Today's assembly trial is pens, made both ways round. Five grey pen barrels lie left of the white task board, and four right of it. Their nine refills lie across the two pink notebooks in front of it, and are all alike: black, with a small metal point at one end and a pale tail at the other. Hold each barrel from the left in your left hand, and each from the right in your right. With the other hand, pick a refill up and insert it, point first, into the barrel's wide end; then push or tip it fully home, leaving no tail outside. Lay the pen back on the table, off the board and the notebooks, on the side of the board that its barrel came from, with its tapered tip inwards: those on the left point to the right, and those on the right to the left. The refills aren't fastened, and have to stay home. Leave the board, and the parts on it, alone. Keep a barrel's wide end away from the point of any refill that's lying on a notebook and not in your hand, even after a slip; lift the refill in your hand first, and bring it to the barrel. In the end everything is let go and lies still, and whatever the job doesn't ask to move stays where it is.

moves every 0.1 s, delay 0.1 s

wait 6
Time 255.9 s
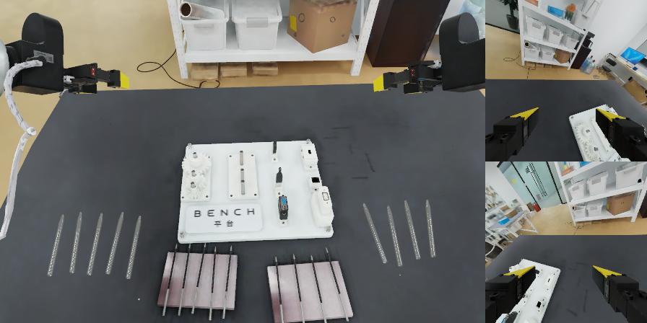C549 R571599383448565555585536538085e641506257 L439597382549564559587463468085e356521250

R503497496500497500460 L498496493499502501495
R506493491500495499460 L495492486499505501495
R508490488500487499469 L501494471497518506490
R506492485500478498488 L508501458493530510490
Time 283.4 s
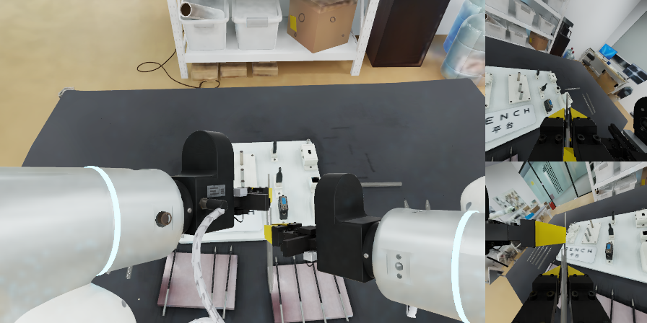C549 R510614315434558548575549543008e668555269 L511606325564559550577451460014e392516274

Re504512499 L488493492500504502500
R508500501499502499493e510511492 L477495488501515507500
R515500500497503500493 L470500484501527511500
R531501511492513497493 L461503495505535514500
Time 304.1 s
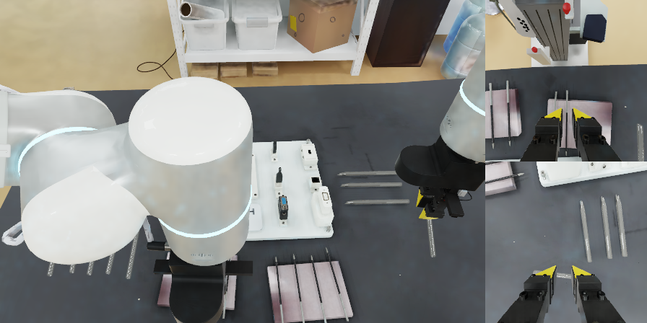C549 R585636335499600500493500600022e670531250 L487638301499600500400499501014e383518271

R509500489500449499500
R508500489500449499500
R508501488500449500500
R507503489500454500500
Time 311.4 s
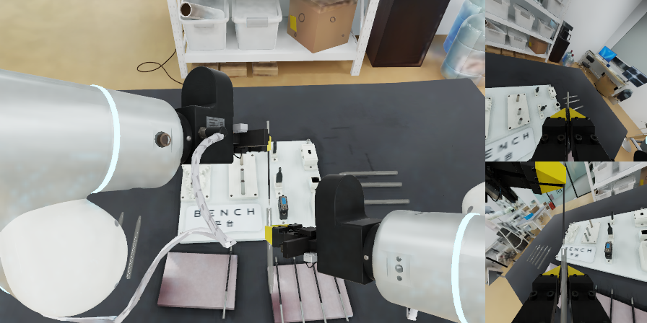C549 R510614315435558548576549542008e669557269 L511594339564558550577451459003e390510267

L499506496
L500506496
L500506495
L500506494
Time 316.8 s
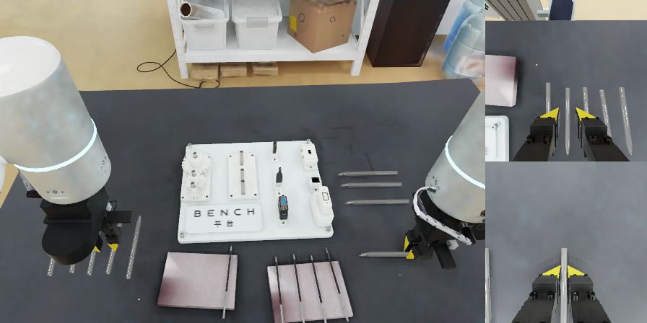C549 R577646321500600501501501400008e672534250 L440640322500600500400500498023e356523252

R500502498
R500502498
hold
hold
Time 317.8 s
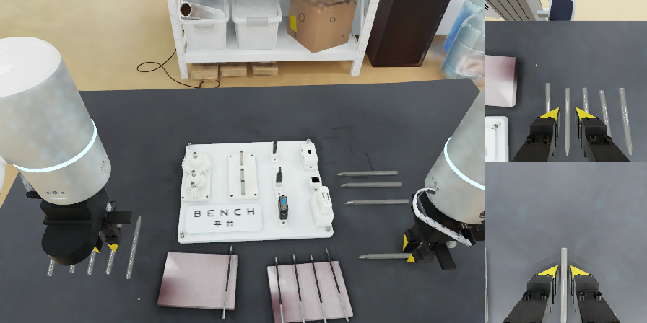C549 R577647320500600499503499400017e672534250 L440640322500600500400500498023e356523252

R488470499502477500500
R480465498502461500500
R473473496502453501500
R470482496502449502500e491494509
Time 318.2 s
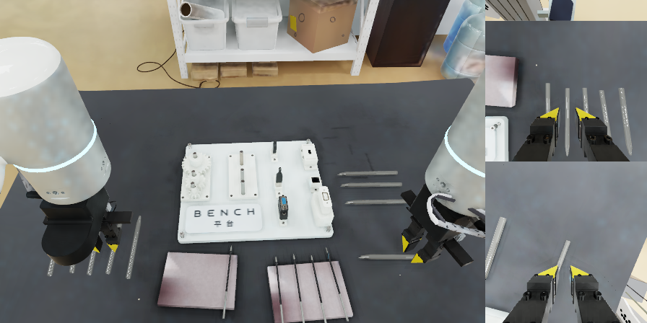C549 R572637318500600499551499414017e671532250 L440640322500600500400500498023e356523252

R470492492501448501500e490497514
R472495491501449500500
R472498489501448500500
R470497489501448501500
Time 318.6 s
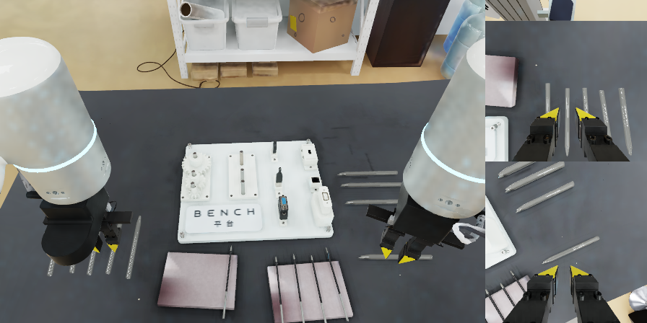C549 R561636314500600500597500476017e668532255 L440640322500600500400500498023e356523252

R470497489500448501500
R470497490500448500500e485501520
R469496491500448501500e483499520
R470496491501448501500
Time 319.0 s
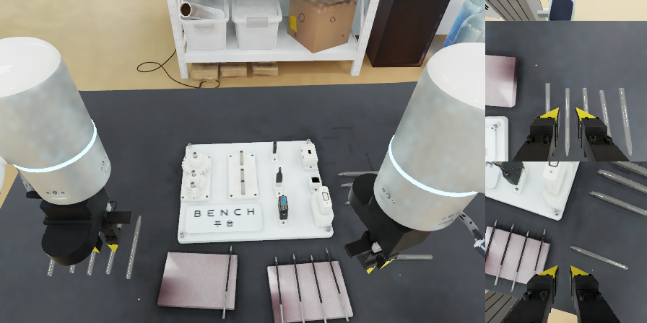C549 R551635309500600499585501553017e664535263 L440640322500600500400500498023e356523252

R471497491501448500500
R471497490500448500500
R469496490500448501500
R469496491500448501500e481500518
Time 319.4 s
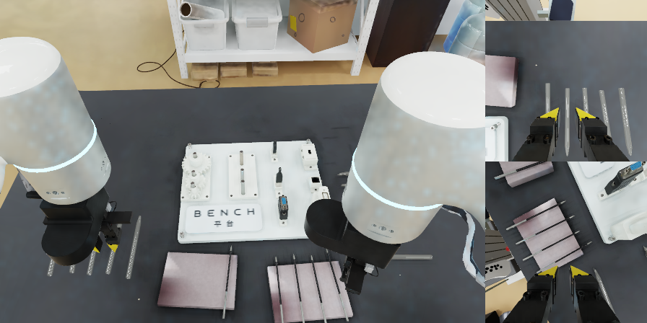C549 R541635305501600499522501598017e658536270 L440640322500600500400500498023e356523252

R470496490500448501500e479497517
R471497491501449501500
R472498491501448501500
R471498490500448500500
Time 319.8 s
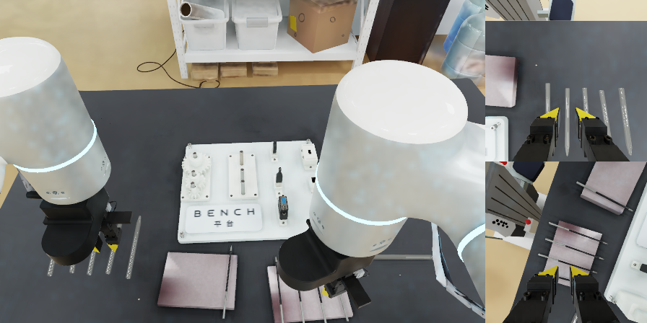C549 R531635301500600499446501584017e651537277 L440640322500600500400500498023e356523252

R470497490500449501500e477501517
R468497490500448501500e476499516
R474500492501454500500
R476504492500460500500
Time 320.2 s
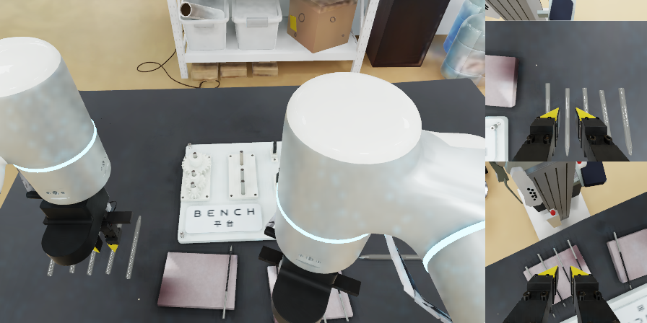C549 R521635297501600500403501524017e644539283 L440640322500600500400500498023e356523252

R484506494500474501500
R488507497500486501500e491503507
R495505499500494500500e495499502
R499503500
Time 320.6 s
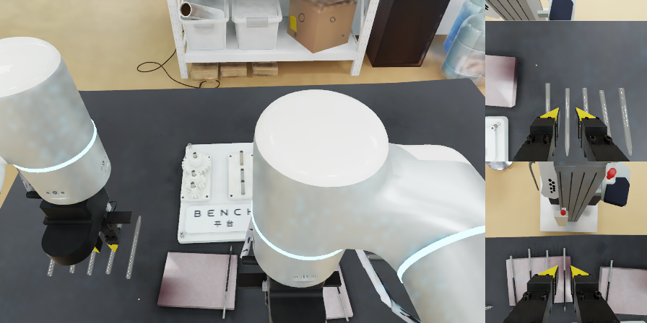C549 R517637296501600499400501497017e640541287 L440640322500600500400500498023e356523252

hold
R499498501
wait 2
R500505501 L499506500
R501511502 L499512500
R502518500 L499518499500499500500
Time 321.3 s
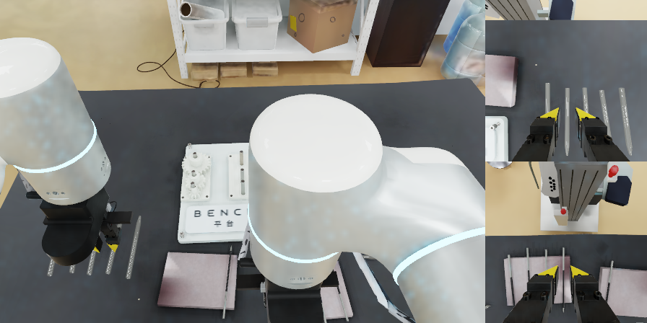C549 R516638297500600501400500497017e639542287 L440641322500600500400500498023e355523253

R503523498 L500522499
R502518497 L500517499
R502513497 L500512500
R501505498 L499505501
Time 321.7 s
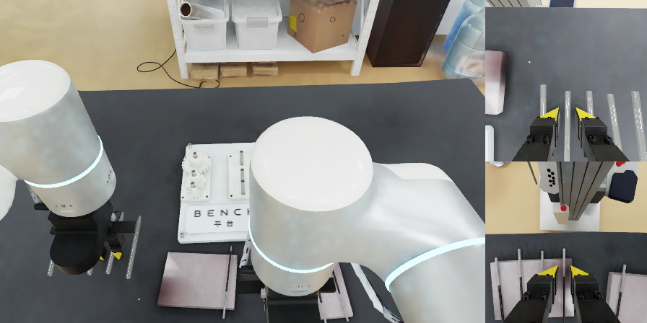C549 R516644297501600500400501497017e638544289 L440647322500600500400500497023e355526255

R501503498 L499503501
L499502501
hold
hold
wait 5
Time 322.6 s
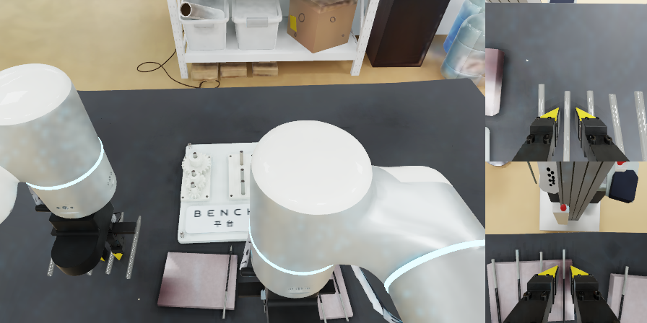C549 R516645296500600500400500497017e638545289 L439648322500600500400500497023e355526255

R500501500500500500495 L500500500500500500477
R500501500500500500495 L500500500500500500477
R501501500500500500493 L500500500500500500490
R501500500500500500494 L500500500500500500494
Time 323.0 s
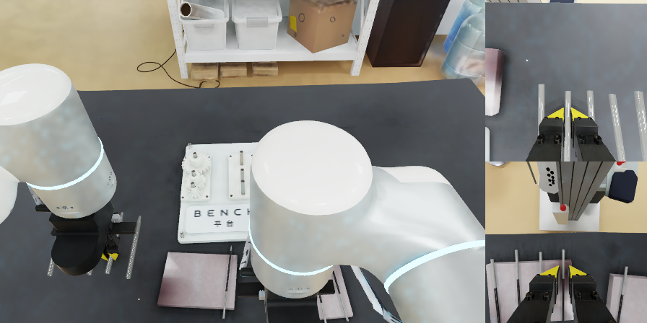C549 R516645296500600500400500497010e638545289 L439648322500600500400500497008e355526255

R501500500500500500495 L500500500500500500494
R501501500500500500495 L500500500500500500494
hold
hold
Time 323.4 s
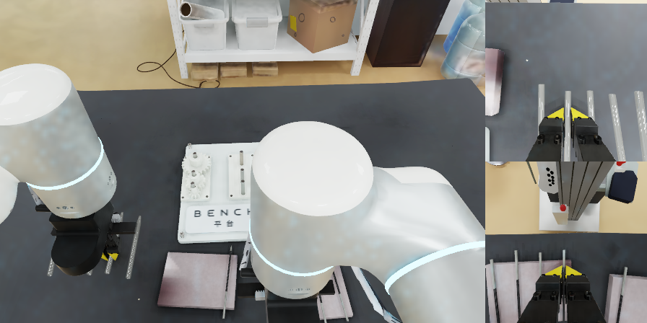C549 R516645296500600500400500497003e638545289 L439648322500600500400500497008e355526255

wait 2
R501494501500501500505 L501493500500499500494
R501488501499502500500 L501486500500498500494
R500472505497515500500 L508472500498483500494
R496457511496527501500 L514462500497468500494
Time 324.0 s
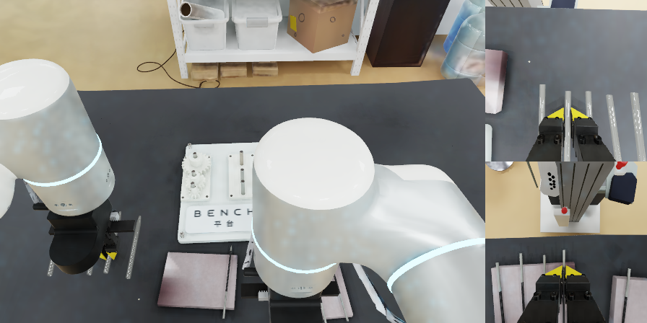C549 R518643294502600495400503507003e639543287 L440644320500600497401499485008e356524254

R492453520495538503500 L521464503497458499494
R491458523493546504500e506477485 L523472503496452499494
R494467524492549506500e512480482 L522483500495451498494
R496472525494550507500 L522489499495450496494
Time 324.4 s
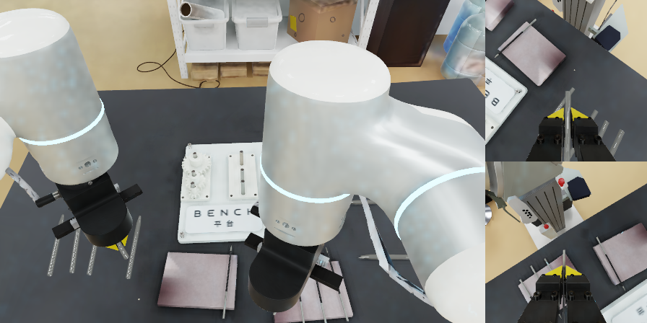C549 R515628300491598485424504565003e642537283 L449633321506600492435498424008e358520253

R500478523495550509500 L522492497495450495494
R502482521495549510500 L521493495496450494494
R504484520496548510500 L524493493496451493494
R504484520497548510500e516479472 L525493491496451492494
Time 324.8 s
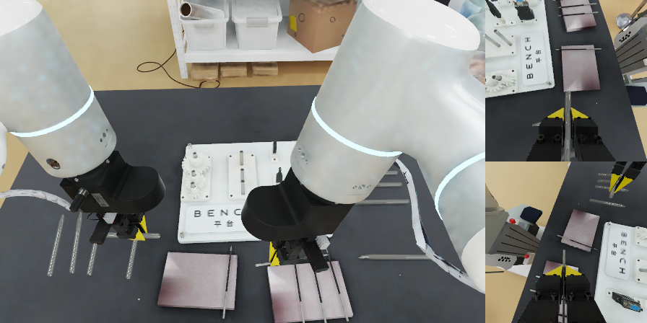C549 R513620308467594492490505599003e649532275 L459629321521598497507495400008e359519251

R505483520498547511500e511475472 L528492490497451490494
R506483521500547511500 L531492489498452489494
R506482522501545511500 L536491486499455487494
R506482524502542511500 L541490485502457485494
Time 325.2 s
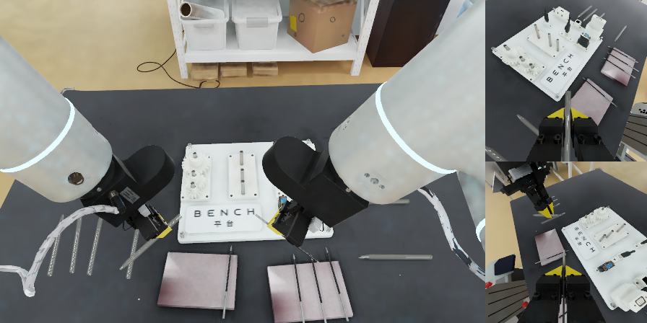C549 R512611317454586519557512581002e654526267 L471625321534593516573485433008e360516249

R504474533502540514500 L547489484504465482494
R503467540503538516500 L552489484506474480494
R501459548503525520500 L557488486509486478494
R500455550504512523500 L561486489513497477494
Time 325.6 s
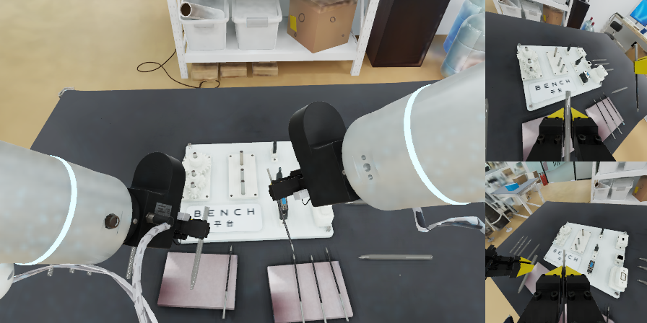C549 R511598329450574544584530546002e656526265 L491618317549577542587463468008e368514255

R501468545502506521500e509521509 L553490494511501482494
R499481535501501517500e506526514 L547490500511504489494
R498497520501500510500 L538487502508504493494
R498507509501501505500 L531486500505504496494
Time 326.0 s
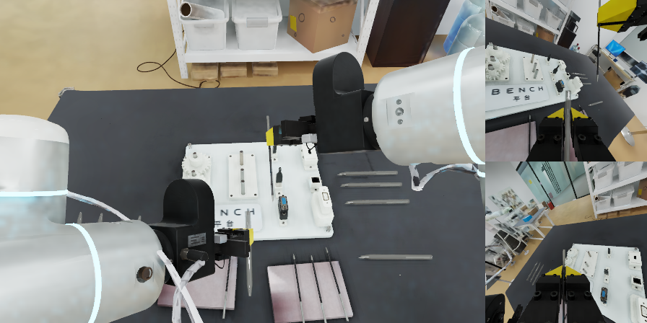C549 R511590342436560548577548542003e658533267 L507616315562560550578451462008e380513264

R496503500 L516493500
R497498500 L507497499
R499495501 L502499500
R499495501
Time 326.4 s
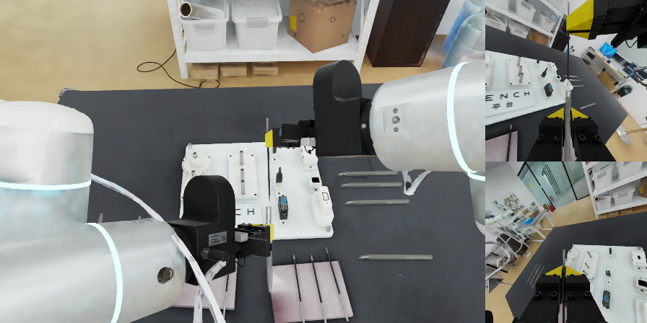C549 R510592341435558548576550542003e659537270 L511615315564559550577450460008e382514266

R499497501
hold
hold
hold
